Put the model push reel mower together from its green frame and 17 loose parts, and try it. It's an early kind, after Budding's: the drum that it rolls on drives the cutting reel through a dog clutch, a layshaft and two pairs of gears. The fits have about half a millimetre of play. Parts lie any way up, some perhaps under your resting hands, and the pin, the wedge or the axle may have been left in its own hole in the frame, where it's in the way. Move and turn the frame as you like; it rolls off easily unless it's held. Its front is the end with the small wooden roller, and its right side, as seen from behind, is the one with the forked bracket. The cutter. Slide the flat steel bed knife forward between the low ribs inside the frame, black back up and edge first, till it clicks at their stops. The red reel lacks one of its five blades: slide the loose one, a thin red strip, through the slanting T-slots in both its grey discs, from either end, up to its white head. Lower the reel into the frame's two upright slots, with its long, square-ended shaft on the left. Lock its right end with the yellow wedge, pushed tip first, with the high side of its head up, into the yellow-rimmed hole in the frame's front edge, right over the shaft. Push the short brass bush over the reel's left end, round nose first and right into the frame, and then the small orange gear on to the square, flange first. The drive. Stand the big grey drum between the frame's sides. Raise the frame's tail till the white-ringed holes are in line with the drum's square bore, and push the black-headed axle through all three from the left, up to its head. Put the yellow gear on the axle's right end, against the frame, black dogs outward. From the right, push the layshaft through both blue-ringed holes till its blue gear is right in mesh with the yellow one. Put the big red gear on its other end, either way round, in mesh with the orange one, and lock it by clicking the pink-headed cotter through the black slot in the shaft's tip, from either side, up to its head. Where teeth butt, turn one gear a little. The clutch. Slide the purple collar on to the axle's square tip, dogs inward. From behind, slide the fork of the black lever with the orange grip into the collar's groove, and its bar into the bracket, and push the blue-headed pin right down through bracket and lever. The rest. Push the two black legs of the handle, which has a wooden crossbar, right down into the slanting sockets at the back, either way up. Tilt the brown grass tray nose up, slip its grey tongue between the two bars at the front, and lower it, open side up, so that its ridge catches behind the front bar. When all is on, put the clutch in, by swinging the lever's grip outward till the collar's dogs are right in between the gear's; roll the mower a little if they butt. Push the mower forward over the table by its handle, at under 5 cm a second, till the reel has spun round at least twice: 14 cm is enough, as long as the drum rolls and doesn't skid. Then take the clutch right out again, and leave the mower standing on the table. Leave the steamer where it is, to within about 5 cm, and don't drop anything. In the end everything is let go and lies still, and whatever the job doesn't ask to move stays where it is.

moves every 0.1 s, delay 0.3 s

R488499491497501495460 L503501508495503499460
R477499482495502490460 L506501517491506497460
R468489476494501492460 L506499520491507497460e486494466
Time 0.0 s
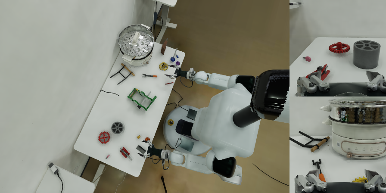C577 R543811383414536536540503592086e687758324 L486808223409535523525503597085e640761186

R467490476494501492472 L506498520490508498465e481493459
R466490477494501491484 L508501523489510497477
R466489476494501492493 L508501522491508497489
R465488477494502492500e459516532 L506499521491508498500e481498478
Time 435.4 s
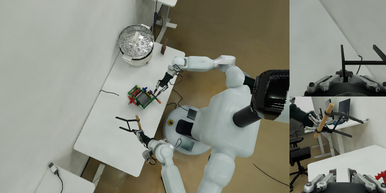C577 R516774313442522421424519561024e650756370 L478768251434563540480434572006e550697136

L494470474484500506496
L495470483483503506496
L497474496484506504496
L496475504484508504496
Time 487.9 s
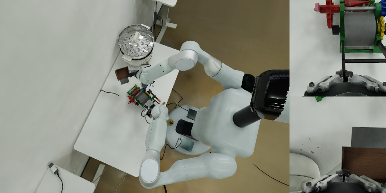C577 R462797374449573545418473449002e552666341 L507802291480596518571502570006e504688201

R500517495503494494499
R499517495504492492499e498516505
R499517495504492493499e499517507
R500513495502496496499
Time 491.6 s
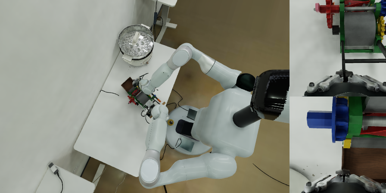C577 R470819363455577545430501429002e555691358 L507802291480596518571502570006e504688201

hold
hold
hold
R499501502498500498499
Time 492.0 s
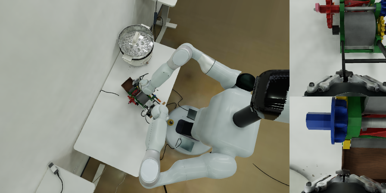C577 R470819362455578545430501428002e556692359 L507802291480596518571502570006e504688201

R498502503496500496499
R496502505494501495499
R495502505493501495499e507506510
R495502505494501495499e506508510
R497505505494501494499
R496505504493501494499
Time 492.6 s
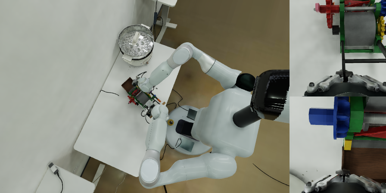C577 R469820363461584538431501428002e556693360 L507802291480596518571502570006e504688201

R496504504494501495499
R496504504494501495499
R497506502493500494499
R496505502493500494499
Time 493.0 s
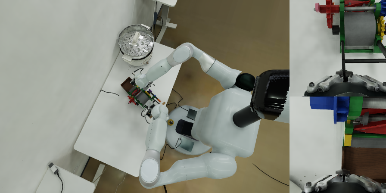C577 R469823364469590531430501428002e558695362 L507802291480596518571502570006e504688201

R496505501493501494499
R496503501497501497499
R496501500
R499501497
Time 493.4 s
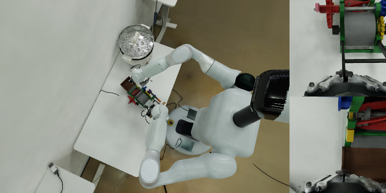C577 R469825365479596521431500428003e557698361 L507802292480596518571502571006e504688201

R499501498
hold
hold
hold
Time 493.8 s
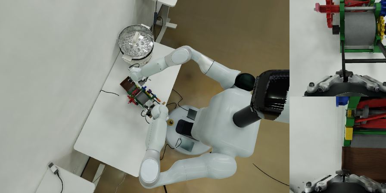C577 R468825365479596521430500429002e557699360 L507802292480596518571502571006e504688201

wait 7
R501500500500500500518
R501500500500500500518
R500499500500500500514
R499498501
R499499501
hold
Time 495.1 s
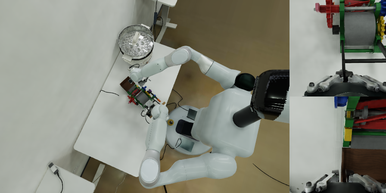C577 R468826365479596521430500428018e556699360 L507802292480596518571502571006e504688201

hold
R501491499
R503482497
R505475496498503502500
R506472496497506503500
R506474497495511504500
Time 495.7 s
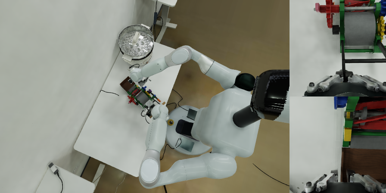C577 R469821364479596521430500429019e558696362 L507802292480596518571502571006e504688201

R505477497494515506500
R506480498493516506500
R507481497492516506500
R507481497492516506500
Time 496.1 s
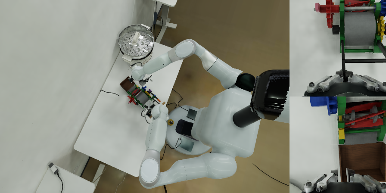C577 R471812362476595518419490443019e563690368 L507802292480596518571502571006e504688201

R509482496492516506500
R511484495492516506500
R513485493491516505500
R515488492491516505500
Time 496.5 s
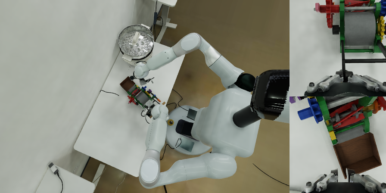C577 R473805361472595515410479463019e569687374 L507802292480596518571502571006e504688201

R515490491491516505500
R517493490491515505500
R518495490491515505500
R520498489490516504500
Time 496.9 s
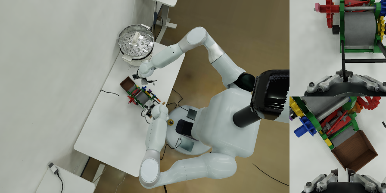C577 R478800358467594511406468488019e577687381 L507802292480596518571502571006e504688201

R519499489490516503500
R519499489490515503500
R519499489489515504500
R520500489489516504500e514487506
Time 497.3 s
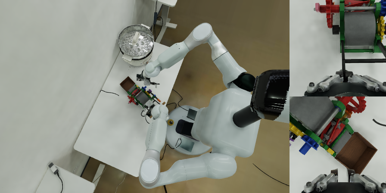C577 R485798354463593507409462515019e585689387 L507802292480596518571502571006e504688201

R520501490489516503500e505469501
R519498495492514502500
R518498492491514503500
R520501492490515502500e515496506
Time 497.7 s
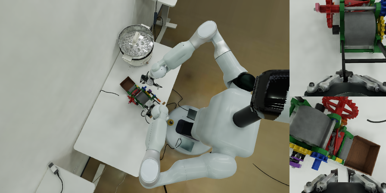C577 R492798349458591501418462543019e592689391 L507802292480596518571502571006e504688201

R521502492490515501500e516499507
R519500491490515502500
R520501490489515502500
R521502489488515502500e518502507
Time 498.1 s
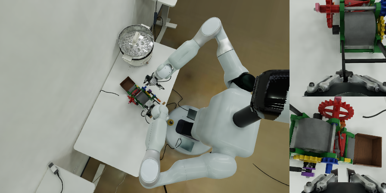C577 R498797345455589498431467565019e597686392 L507802292480596518571502571006e504688201

R519501489487515502500e515495505
R520501492489514501500
R519501492489514501500
R520502489487514501500
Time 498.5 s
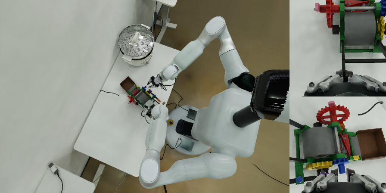C577 R506797340450586493451479585019e605688395 L507802292480596518571502571006e504688201

R520501489487514501500e516499504
R520502490487515500500e515498503
R520502492488514500500
R519502491488514500500
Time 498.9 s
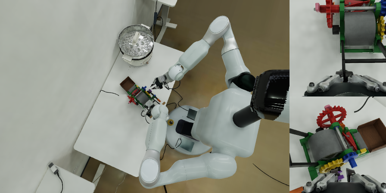C577 R512797336446584488468493595019e611690397 L507802292480596518571502571006e504688201

R520503490487514500500
R520502489486513500500
R521504491486514499500
R519504491487514499500
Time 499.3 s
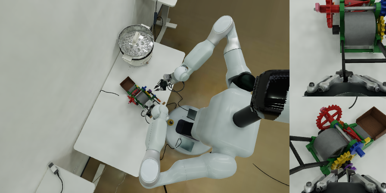C577 R519797332443581485488510599019e618692398 L507802292480596518571502571006e504688201

R520505490487513499500
R520506490486513499500
R520507490486513498500e512500500
R519510491486513498500e507499500
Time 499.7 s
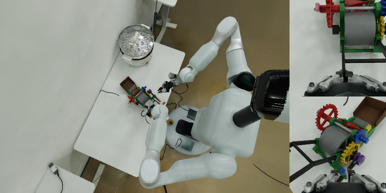C577 R527798327439577480510532594019e626695399 L507802292480596518571502571006e504688201

R518512491486512498500
R516516493486512498500
R515518494485513497500
R513522497485513496500e492502500
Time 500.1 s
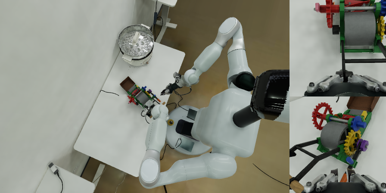C577 R532801324436573477525548584019e629696399 L507802292480596518571502571006e504688201

R510522498486512497500e486501500
R506522497488510497500
R504519497489509497500
R503515497491506498500
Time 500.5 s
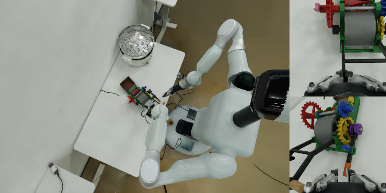C577 R536808321433569472542566562019e629699399 L507802292480596518571502571006e504688201

R499511498496503499500e478498499
R497509498e471494498
R496507496
R496507497
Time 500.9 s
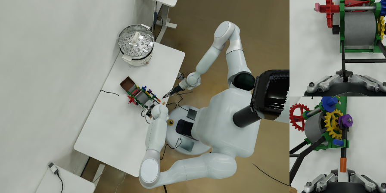C577 R536813320432568471549571551019e625701399 L507802292480596518571502571006e504688201

R496507498
R496506498e480498497
R497504498e481496497
R499503499
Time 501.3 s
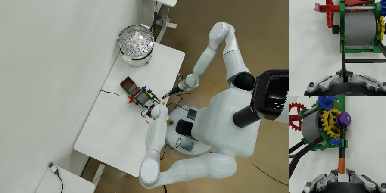C577 R535816319433568470548570552019e617700398 L507802292480596518571502571006e504688201

hold
hold
hold
hold
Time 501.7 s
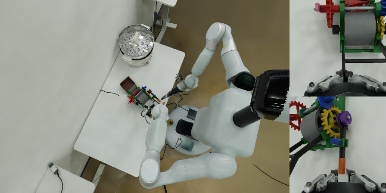C577 R534817318433568470548570552019e613700397 L507802292480596518571502571006e504688201

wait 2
R494506498499501499513
R489510496498501499513
R489509494498500499509
R493508495
R493507495
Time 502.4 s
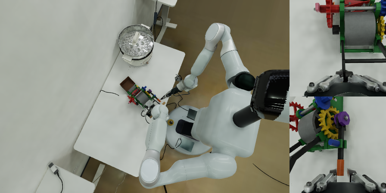C577 R531819318433568470549571551029e611701397 L507802292480596518571502571006e504688201

R494506495e486503496
R495505496e487502496
R497504497
R497504498
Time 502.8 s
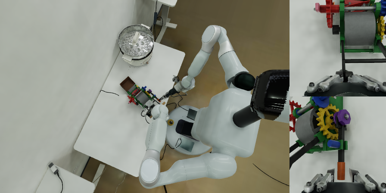C577 R528822316434568470550571550031e606703395 L507802292480596518571502571006e504688201

R496505497
R495504497
R497502498
hold
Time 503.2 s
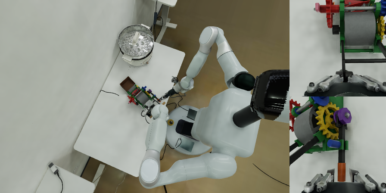C577 R527823316434569470550571550031e603704395 L507802292480596518571502571006e504688201

hold
hold
R500500500500500500469
R500500500500500500469
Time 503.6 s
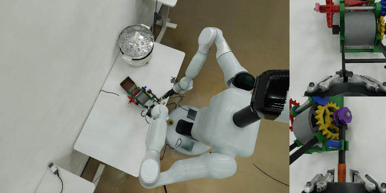C577 R527824316434568470550571550031e602704394 L507802292480596518571502571006e504688201

R500500500500500500480
R500500500500500500486
R500500500500500500486
R500500500500500500486
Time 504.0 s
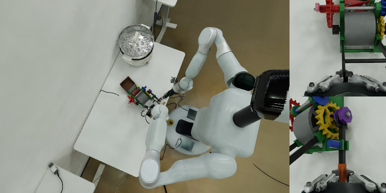C577 R526824315434568470550571550015e602704394 L507802292480596518571502571006e504688201

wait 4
R501500501500496500490 L500500499
R503500502500492500490 L499500499
R503500504501491501490 L499500499
R503500505501492501490 L498500499
R503500505500492500490 L498500498
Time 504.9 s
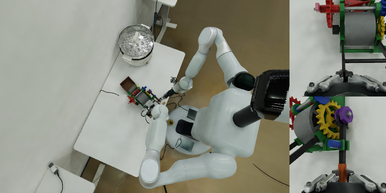C577 R527824315436568465547571553015e602703394 L507802291480596518571502570006e504688201

R503500505500491500490 L498500498
R502500506501491500490e495488499 L497500498
R502500506501492500490e493488498 L497500498
R502500506501491500490 L495500497
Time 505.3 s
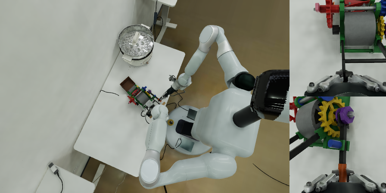C577 R528824316441568457539571559015e602699395 L508802291481596518571501570006e504688200

R503500506501491500490 L495500497
R502500505501495501490 L494499496
R501501503 L494499496
R501501502 L494500497
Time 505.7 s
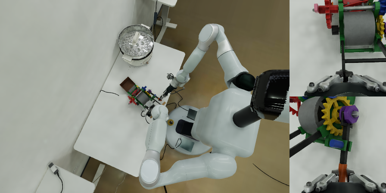C577 R529824317446568451532571563016e601697394 L508802291481596519571500570006e504688200

R501501502 L493500497
R501501502 L493499497
R501501502 L494500497
R501501502 L494500497
R501501502 L494499497
R501501502 L494500497
R501501502 L494500497
R501501502 L494500497
R501501502 L494500497
R501501502 L494500497
R501501502 L495500497
R501501502 L495500497
R501501502500500499517 L494499497
R501501502500500499517 L494499497
R501501503500500500514 L495500498
L498500500
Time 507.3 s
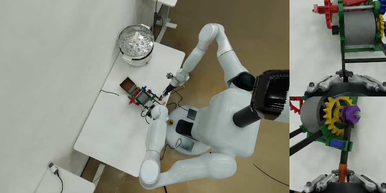C577 R529823317446568450531571563018e601696394 L508802291481596519572500570006e504688200

hold
hold
hold
hold
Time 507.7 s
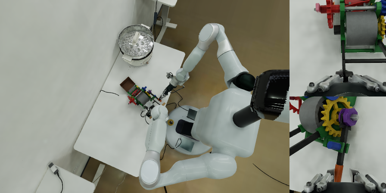C577 R529824318446568450531571563032e601696394 L507802290480596518571501570006e504688200

L496500503
L494500505
R498501502 L493500506
R495501504 L494499506
R494501506e493496498 L493499507
R493501506e493496497 L493500507
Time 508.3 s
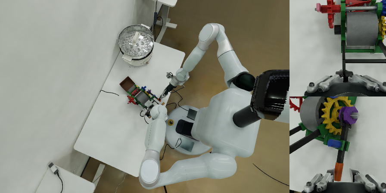C577 R529824318446567450530571563032e601696394 L505802292480596518571502570006e504688201

R493501506 L493500507
R493501506 L493499507
R493501506 L494499507
R493500507 L493500507
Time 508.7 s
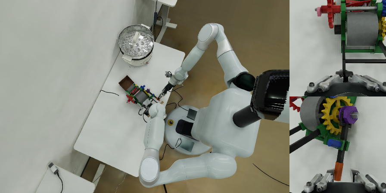C577 R526824321446567449531572563033e599695394 L502802294480596518571502570006e504688203

R493500507 L493500507e500494508
R493501507 L493499507e500493509
R493501506 L493499506
R493501506 L493499506
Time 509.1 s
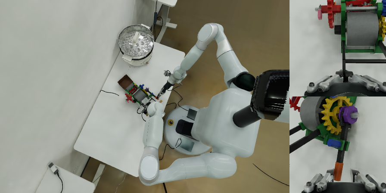C577 R524824323446567450531571563033e599695394 L500802296480596518571501570006e504688205

R492501507 L493499506
R492501507 L493499506
R492501508 L493499507
R492500508 L493500507
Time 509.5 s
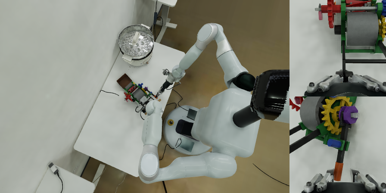C577 R522824325446567449530572563033e598694393 L498802298480596518571501570006e503687207

R492500508 L493500507
R492501507 L493499506e500493509
R492501507 L493499506e500492510
R492501507 L493499506
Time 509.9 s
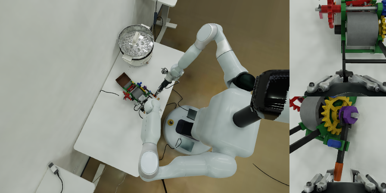C577 R519824328446567449531572563033e597694393 L495802301480596518571501570006e503686210

R492501507 L493500506
R492501507 L493500506
R493501507 L493499506
R493501507 L493499506
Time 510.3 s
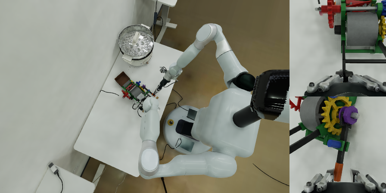C577 R516824330446567449530572563033e597694393 L493802303480596518571501570006e503685212

R492501507 L493500506
R492501508 L492500506e501494509
R492501507 L492500506e501493510
R493501507 L493499505
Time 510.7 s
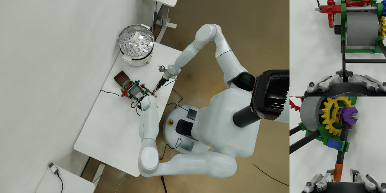C577 R513824333446567449530572563033e596694392 L490802306480596518571501570006e503685215

R493501507e502503501 L493499505
R493501507e502504501 L493499505
R492501507 L492500506
R493501508 L493500506
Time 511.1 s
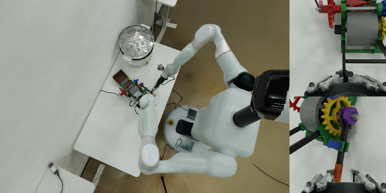C577 R511824335447568449530571563033e595695392 L488802308480596518571501570006e504684218

R493501507 L493500506
R493501507 L493500505
R493501507 L492500505
R493501507 L492499505
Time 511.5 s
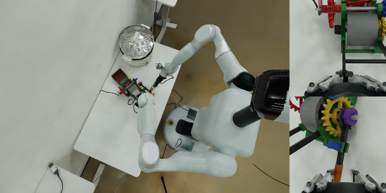C577 R508824337446567449530572563033e595696392 L485802311480596518571501570006e504684220

R492501507 L492500506
R492501508 L492500506
R493501507 L492500505e501497508
R494501506 L493500504e501496507
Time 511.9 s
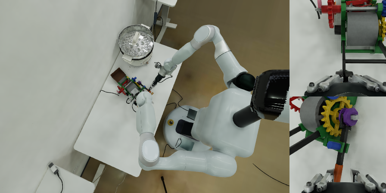C577 R506824340446567449530572563033e594696392 L483802313481596518571501570006e504684222

R495502504 L495499502
R495502504 L495499502
R494501505 L494499504
R495501505 L494500503
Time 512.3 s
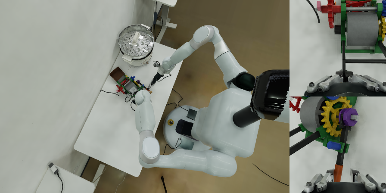C577 R504824342446567449530572563033e593696391 L481802315480596518571501570006e504684224

R498501503 L496500501
L498500500
L498500500
L498500499
